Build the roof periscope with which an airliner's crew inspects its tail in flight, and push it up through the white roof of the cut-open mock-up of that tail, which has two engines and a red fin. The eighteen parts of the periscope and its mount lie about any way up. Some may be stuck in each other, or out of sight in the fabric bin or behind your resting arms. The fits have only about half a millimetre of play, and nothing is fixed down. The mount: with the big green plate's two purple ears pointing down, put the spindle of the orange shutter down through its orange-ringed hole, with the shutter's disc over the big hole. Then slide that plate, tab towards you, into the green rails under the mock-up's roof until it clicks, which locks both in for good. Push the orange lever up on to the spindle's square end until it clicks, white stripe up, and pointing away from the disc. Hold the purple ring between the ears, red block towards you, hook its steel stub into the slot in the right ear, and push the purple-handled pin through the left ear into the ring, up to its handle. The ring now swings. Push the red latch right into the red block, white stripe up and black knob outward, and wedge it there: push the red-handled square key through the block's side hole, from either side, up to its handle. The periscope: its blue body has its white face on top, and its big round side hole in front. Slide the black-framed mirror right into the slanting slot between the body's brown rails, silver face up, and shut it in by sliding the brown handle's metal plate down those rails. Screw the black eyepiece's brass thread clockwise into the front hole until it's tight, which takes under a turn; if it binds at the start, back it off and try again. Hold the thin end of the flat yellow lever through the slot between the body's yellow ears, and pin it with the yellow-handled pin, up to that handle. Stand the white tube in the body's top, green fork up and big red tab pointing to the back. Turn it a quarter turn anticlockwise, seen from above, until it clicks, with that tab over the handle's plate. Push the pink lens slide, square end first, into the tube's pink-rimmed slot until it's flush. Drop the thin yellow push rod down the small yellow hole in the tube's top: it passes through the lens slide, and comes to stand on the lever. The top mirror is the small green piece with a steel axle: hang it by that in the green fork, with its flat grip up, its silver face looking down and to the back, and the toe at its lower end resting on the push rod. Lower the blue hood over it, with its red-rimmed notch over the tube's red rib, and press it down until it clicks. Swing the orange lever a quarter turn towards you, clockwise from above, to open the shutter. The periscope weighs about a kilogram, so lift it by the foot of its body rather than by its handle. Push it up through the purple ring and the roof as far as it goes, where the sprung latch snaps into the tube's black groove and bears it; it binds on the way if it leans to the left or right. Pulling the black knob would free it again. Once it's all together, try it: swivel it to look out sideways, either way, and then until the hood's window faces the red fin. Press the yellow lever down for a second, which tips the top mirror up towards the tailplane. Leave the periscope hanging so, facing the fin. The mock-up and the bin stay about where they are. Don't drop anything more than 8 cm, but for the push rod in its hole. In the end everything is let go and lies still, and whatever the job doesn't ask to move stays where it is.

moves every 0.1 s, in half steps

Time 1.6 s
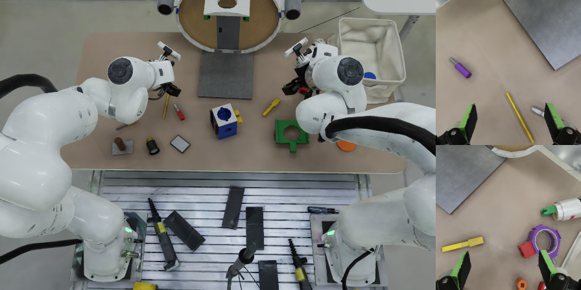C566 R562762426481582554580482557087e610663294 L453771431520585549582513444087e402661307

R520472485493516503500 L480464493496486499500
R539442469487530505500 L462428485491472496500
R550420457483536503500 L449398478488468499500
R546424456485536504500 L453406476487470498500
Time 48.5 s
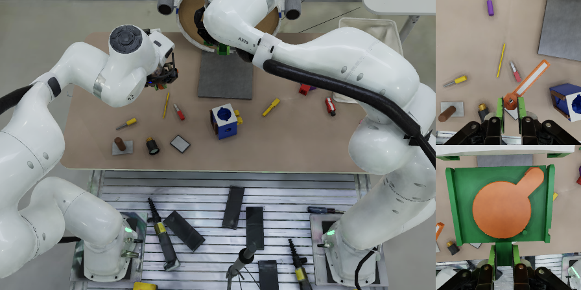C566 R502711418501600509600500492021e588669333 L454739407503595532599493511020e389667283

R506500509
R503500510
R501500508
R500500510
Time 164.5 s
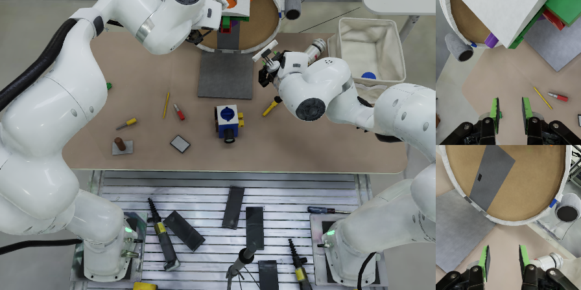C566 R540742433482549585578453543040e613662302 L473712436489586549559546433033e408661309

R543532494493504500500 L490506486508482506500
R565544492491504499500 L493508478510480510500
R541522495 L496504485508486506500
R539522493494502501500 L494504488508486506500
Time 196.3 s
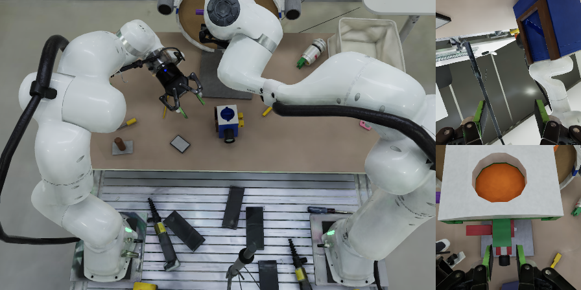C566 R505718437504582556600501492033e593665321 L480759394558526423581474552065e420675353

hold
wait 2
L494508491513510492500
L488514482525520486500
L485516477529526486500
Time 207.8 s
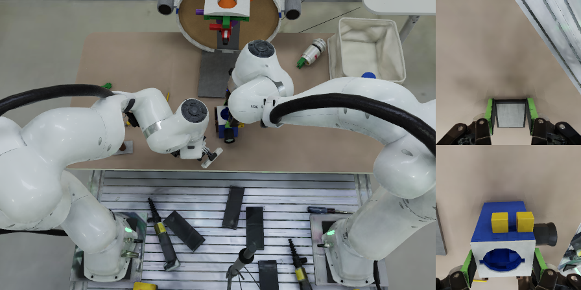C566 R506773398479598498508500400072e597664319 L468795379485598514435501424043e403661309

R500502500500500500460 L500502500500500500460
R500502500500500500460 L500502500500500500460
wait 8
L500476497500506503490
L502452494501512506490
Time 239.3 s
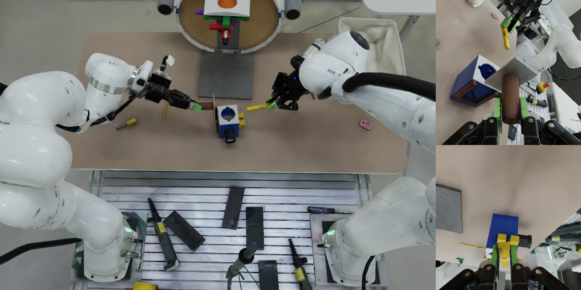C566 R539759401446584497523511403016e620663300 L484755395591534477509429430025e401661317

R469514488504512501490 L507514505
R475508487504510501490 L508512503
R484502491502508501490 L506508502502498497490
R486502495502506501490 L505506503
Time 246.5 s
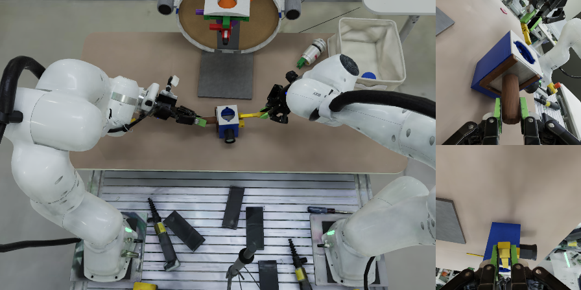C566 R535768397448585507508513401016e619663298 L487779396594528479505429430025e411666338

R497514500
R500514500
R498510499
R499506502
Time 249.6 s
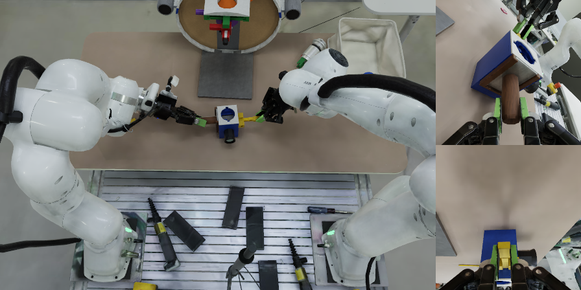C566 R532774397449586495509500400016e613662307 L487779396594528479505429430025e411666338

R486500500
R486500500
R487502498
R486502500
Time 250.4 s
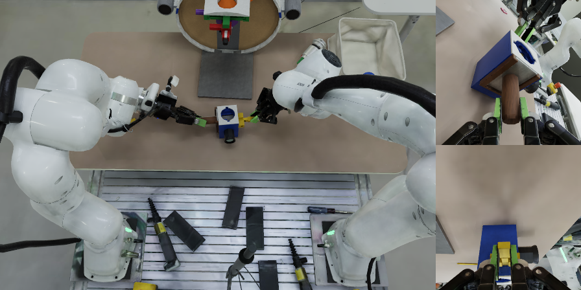C566 R527774397449586495509500400016e611662308 L487779396594528479505429430025e411666338

R487500498
R486502500
R486500500
R486500500
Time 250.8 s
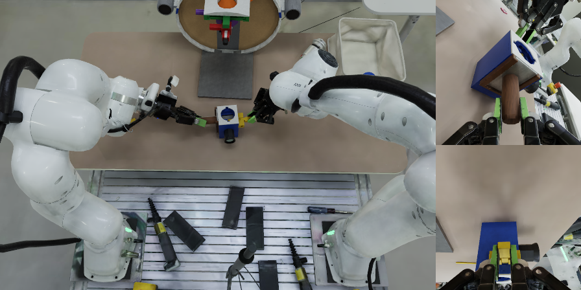C566 R525774396449586495509500400016e610662309 L487779396594528479505429430025e411666338

R493500500
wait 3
R498502499
R498504499
R498504499
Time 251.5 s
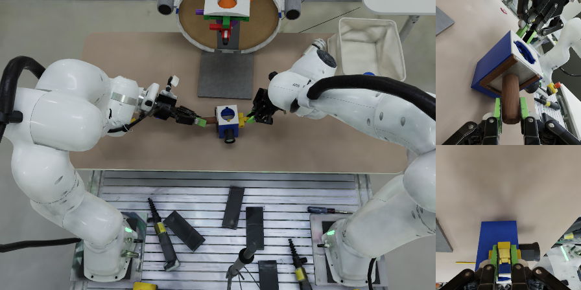C566 R524774396449586495509499400016e610662309 L487779396594528479505429430025e411666338

R498502499
hold
hold
L500500500500500500514
L500500500500500500514
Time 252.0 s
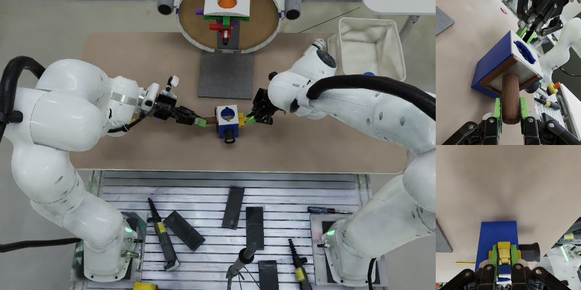C566 R524774396449586495509499400016e610662309 L487780396594528479506429430029e411666338

L500500500500500500514
L502496501500500497506
L502496501
hold
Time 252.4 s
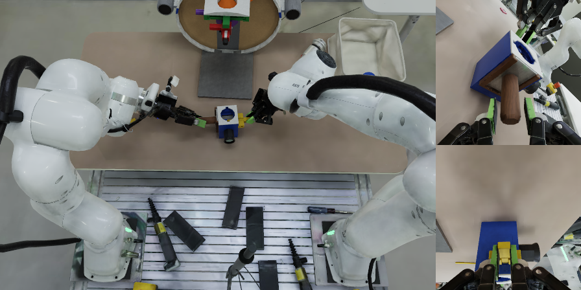C566 R524774396449586495509499400016e610662309 L487779396594527479505429430039e411666338

hold
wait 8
L479494505
L456488510
L439486510502502511500
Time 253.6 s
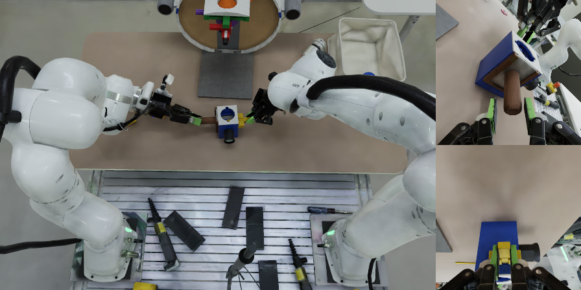C566 R524774396449586495509499400016e610662309 L481779397594528480506429430039e410666338

L440488509503504520500
L451494507504506530500
L450504504502508536500
L452508505504508540500
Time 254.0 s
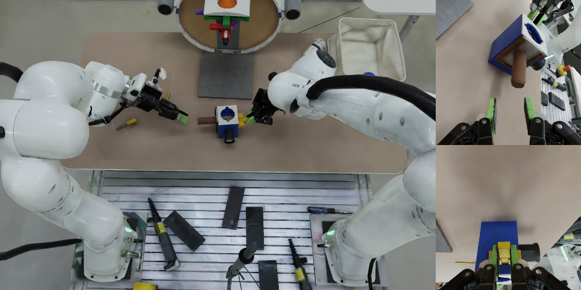C566 R524774396449586495509499400016e610662309 L470778399585547476517433427039e405664330

L458504504504508540500
L459506503504508540500
L458506504504508540500
L455506508505508538500
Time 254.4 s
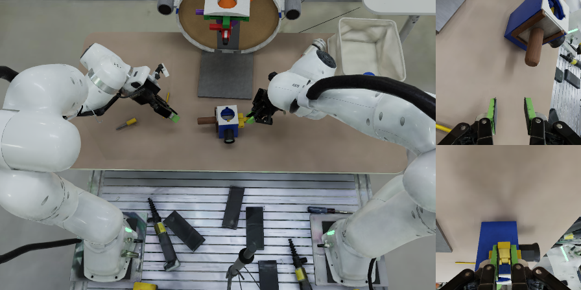C566 R524774396449586495509499400016e610662309 L461780401567569474530442424039e403662324

L455504505505508538500
L454506506507508539500
L455504508507508539500
L454504506504508540500
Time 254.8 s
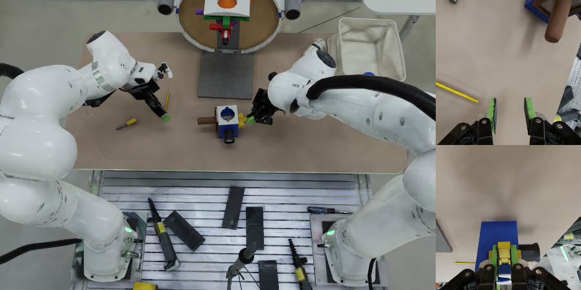C566 R524774396449586495509499400016e610662309 L452781402544586473539455420039e403662320

L454504506504508540500
L454504509507508539500
L455504508507506539500
L454504506505506538500
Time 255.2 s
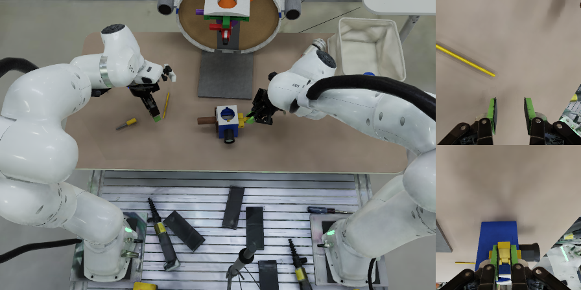C566 R524774396449586495509499400016e610662309 L442783403517595474545469416039e404662320

L455502508505508538500
L454502509505508538500
L456504510507508539500
L473502507504504522500
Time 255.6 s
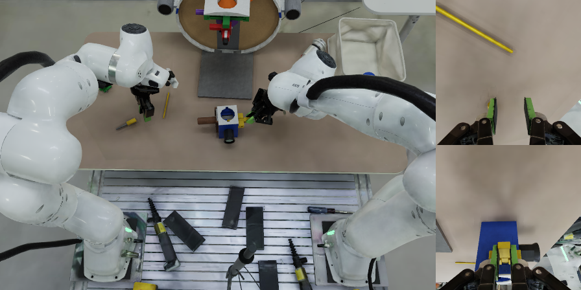C566 R524774396449586495509499400016e610662309 L433784404491597477546484413039e405662321

L478500507503502520500
L473500507504504522500
L473500507504506525500
L489500505502502514500
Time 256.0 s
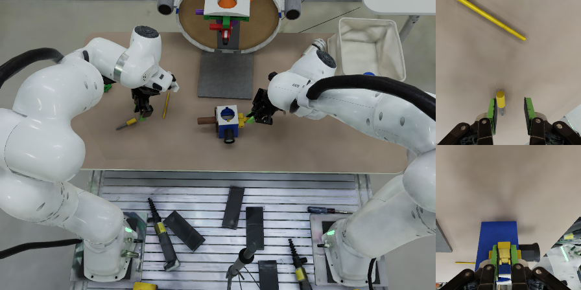C566 R524774396449586495509499400016e610662309 L429784405478595479546491411039e407662322

L487500505502502511500
L487500505504502512500
L485500504504502515500
L488500504502502514500
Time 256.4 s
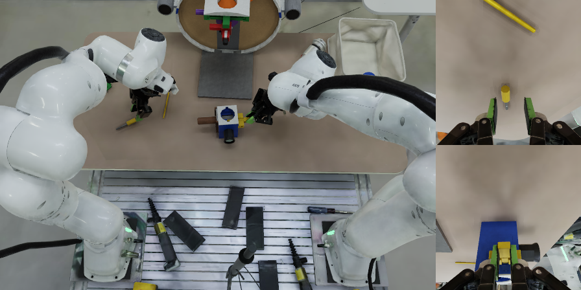C566 R524774396449586495509499400016e610662309 L425784406468593481545497411039e408662323

L487498505502504514500
L488500506502504511500
L495498504503502507500
hold
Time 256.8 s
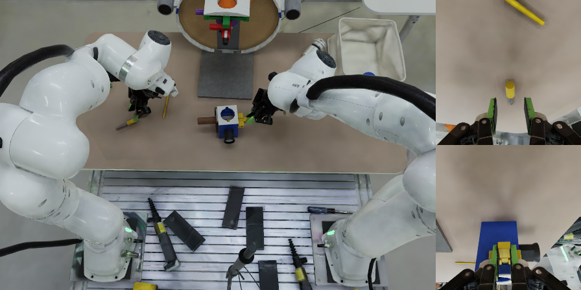C566 R524774396449586495509499400016e610662309 L423785406462591482544500410039e408662324

hold
hold
hold
L494514498500498500500
L489526495
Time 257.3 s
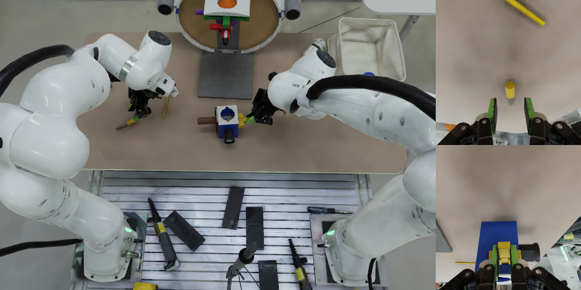C566 R524774396449586495509499400016e610662309 L423786406462591481544500410039e408662324

L486532495
L494518498
L496512499
L496512499500498500500
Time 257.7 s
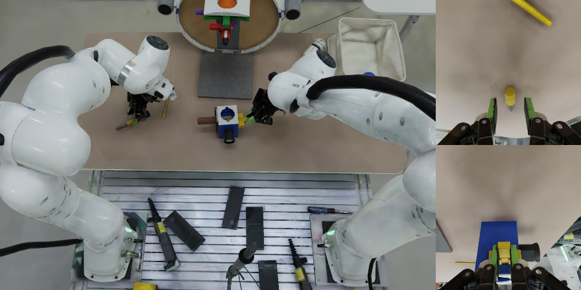C566 R524774396449586495509499400016e610662309 L421789405462591481544500410039e409663326

L494518498
L494514501
L496512499
L494512498
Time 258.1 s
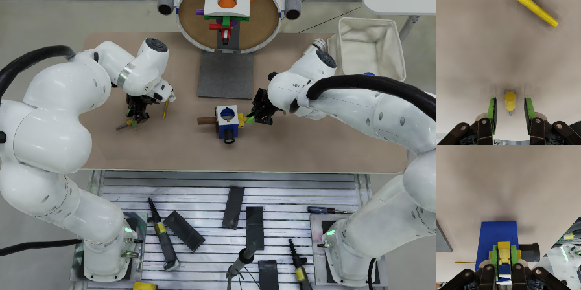C566 R524774396449586495509499400016e610662309 L420792405462590481545500411039e409663327

L494514498
L497510500
L499504502
hold
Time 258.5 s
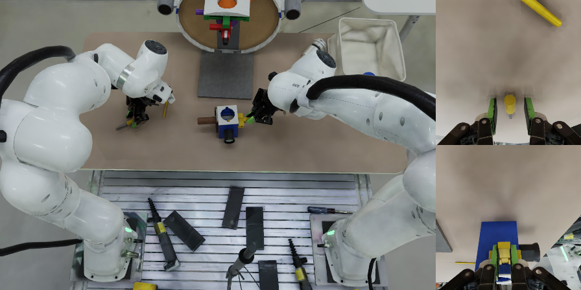C566 R524774396449586495509499400016e610662309 L420793404462591481545500411039e409663327

hold
L500500503503500500462
L499500502503500500462
L498500499500500500466
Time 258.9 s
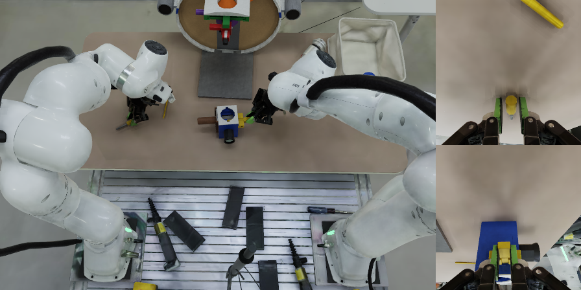C566 R524774396449586495509499400016e610662309 L420793405462591482545501411024e409663327

L498500499500500500476
L502500501500500500486
L502500501500500500487
L500500500500500500487
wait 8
L508474496500504500490
L515446493501510498490
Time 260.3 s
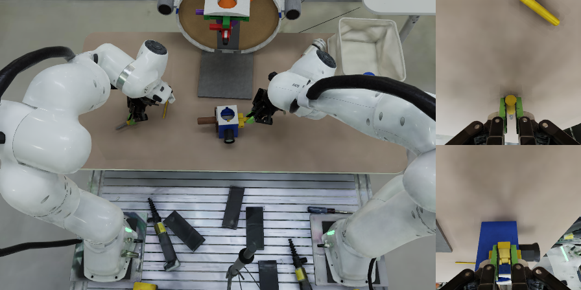C566 R524774396449586495509499400016e610662309 L420791404462591482543501410013e408663325

L537442482506524499490
L551460473506536499490
L558486467507540500490
L556486473506538499490
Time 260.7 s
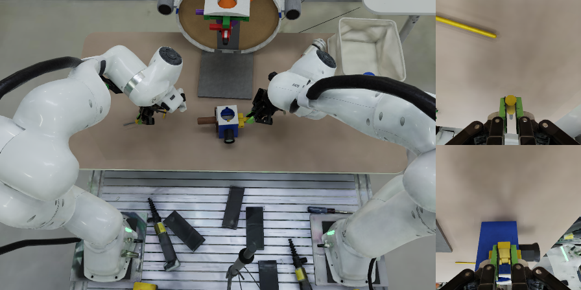C566 R524774396449586495509499400016e610662309 L431783400460591496519504402013e405661314

L550480474507538497490
L554478469508538499490
L553476467508538499490
L552474466506538499490
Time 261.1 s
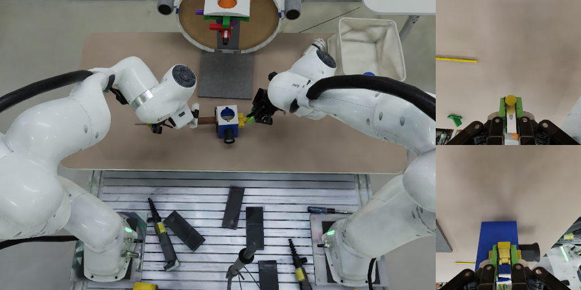C566 R524774396449586495509499400016e610662309 L443778393462592512490508401013e401662304

L550472467507538497490
L550470464508538499490
L528482478506522499490
L529480476503522500490
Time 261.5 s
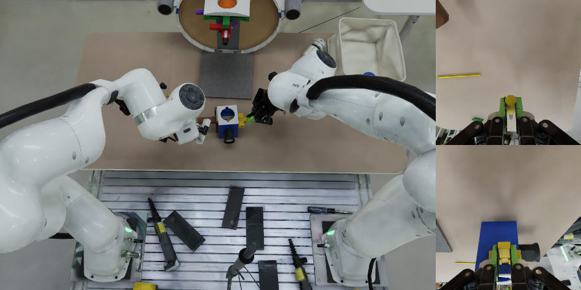C566 R524774396449586495509499400016e610662309 L451773387466591523470513406013e396663297

L537476475503532500490
L536476474506524499490
L528476471506522499490
L536476474504530498490
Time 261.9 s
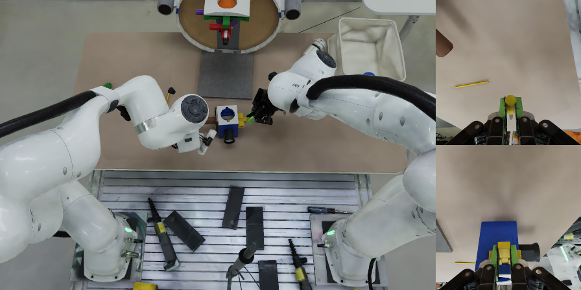C566 R524774396449586495509499400016e610662309 L459769383472591532450515415013e391664292

L535476476504524498490
L530478472506524499490
L542480476504532498490
L560476464507538497490
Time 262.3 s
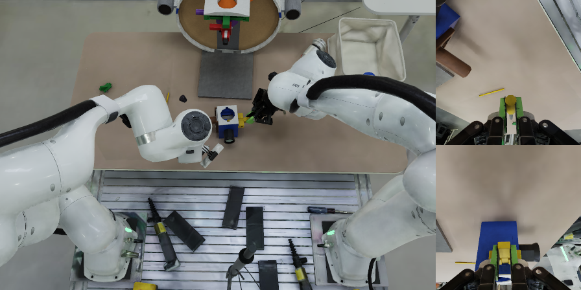C566 R524774396449586495509499400016e610662309 L467765378480590539435518426013e386666290

L553476467507538497490
L555488478507538497490
L557494479507540497490
L558500480507540500490
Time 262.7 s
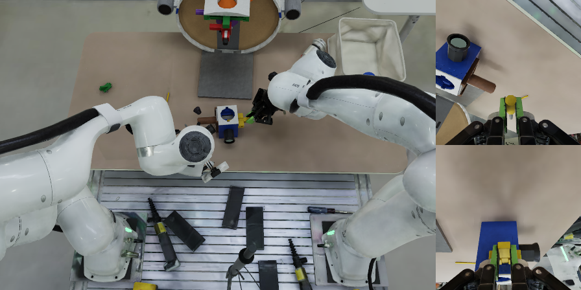C566 R524774396449586495509499400016e610662309 L479761372494588547417522449013e382667289

L562504485507538497490
L565514492507538497490
L568518494506538499490
L567522496506532499490
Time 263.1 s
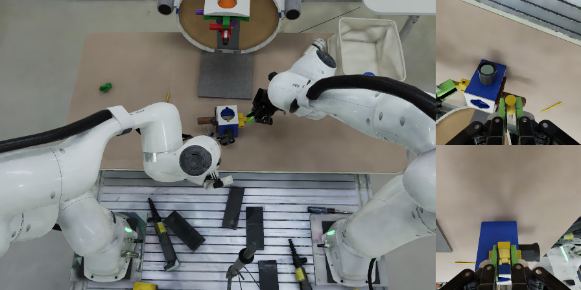C566 R524774396449586495509499400016e610662309 L494763369510585551405524478013e386665293

L570522498504526498490
L569524500504522498490
L567524506503512500490
L559524507
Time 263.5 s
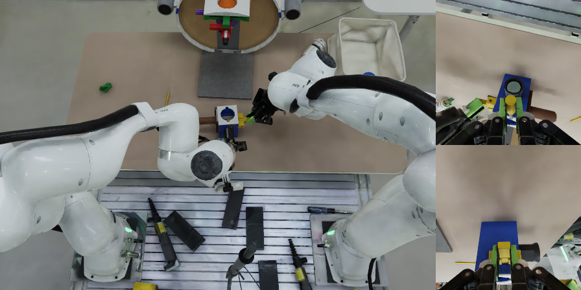C566 R524774396449586495509499400016e610662309 L507769368517584551404525491013e397662300

L551522507
L540516506501502498490
L530512506
L518506506
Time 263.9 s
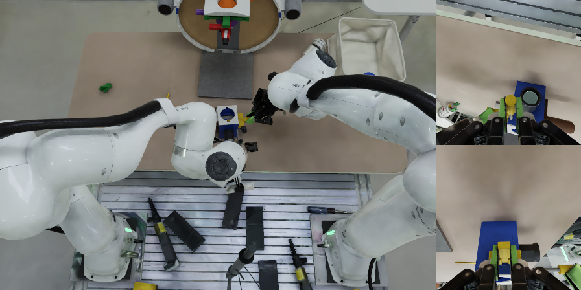C566 R524774396449586495509499400016e610662309 L514772369518584551404525492013e406661305

L515508506
L511508508
L510512510
L511512508
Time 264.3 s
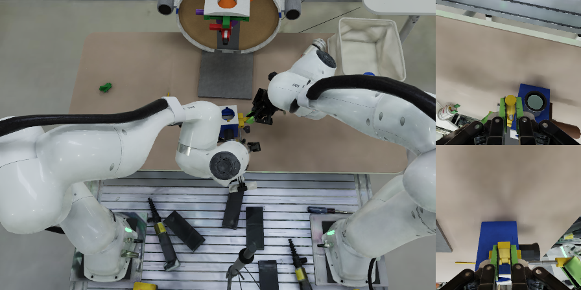C566 R524774396449586495509499400016e610662309 L516774371518584551404525492013e408661307

L511508508
L511508508
L510508510
L508504506
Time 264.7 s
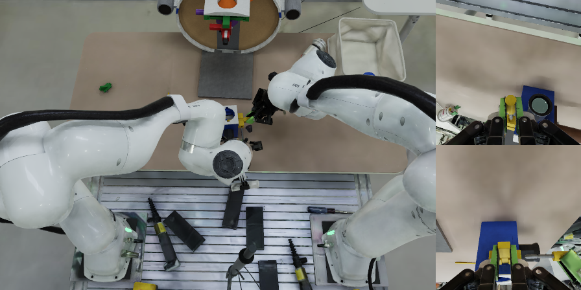C566 R524774396449586495509499400016e610662309 L518776372518584551404525492013e411662309

L504500501
hold
hold
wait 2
L497500505
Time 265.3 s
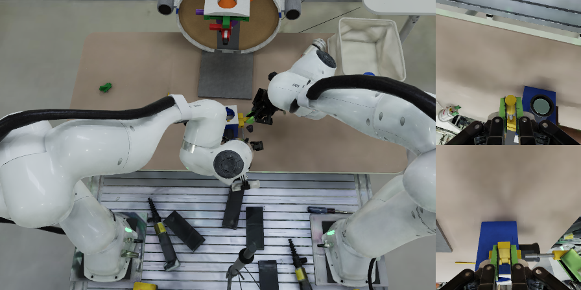C566 R524774396449586495509499400016e610662309 L518776372518584551404526492013e412662310

L495500507502502501490
L496500509
L499500509
L499500512
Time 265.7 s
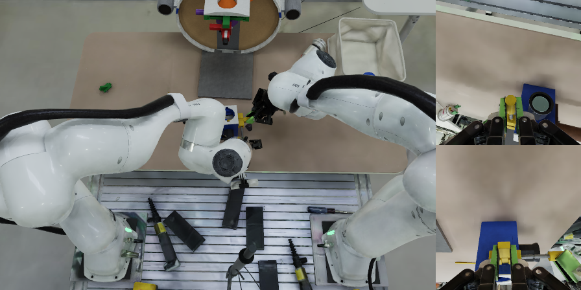C566 R524774396449586495509499400016e610662309 L518776374518584552403525493013e412662310

L500500510
L501500513
L500500517
L500500517
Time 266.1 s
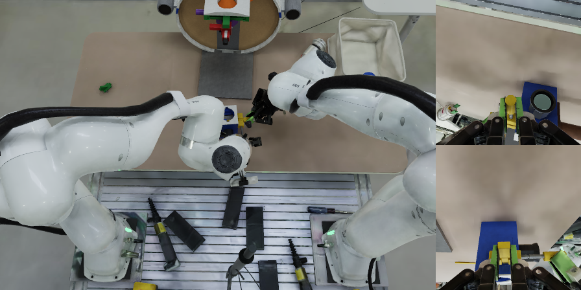C566 R524774396449586495509499400016e610662309 L518776376518584552403525493013e412662310

L500500514
L500500514
L500500514
L500500517
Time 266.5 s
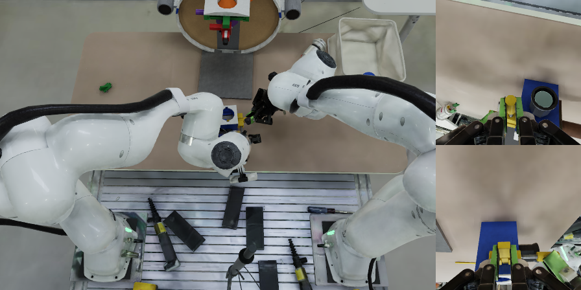C566 R524774396449586495509499400016e610662309 L517776378518584552403525493013e412662311

L501500516
L501500516
L501502516
L501500516
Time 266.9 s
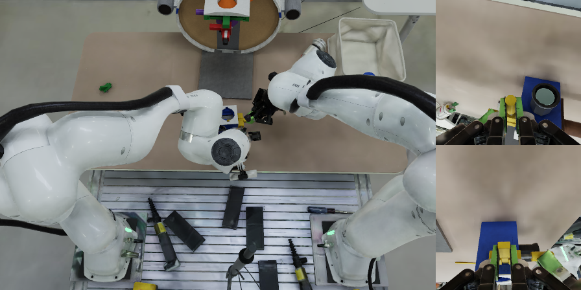C566 R524774396449586495509499400016e610662309 L517776381518584552403525493013e413662312

L500500514
L500500514
L500500517
L500500517
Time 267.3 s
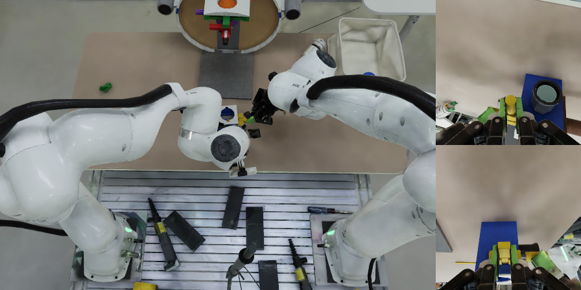C566 R524774396449586495509499400016e610662309 L517776383518584551403525493013e413662313

L500500517
L500500514
L500500514
L501500513
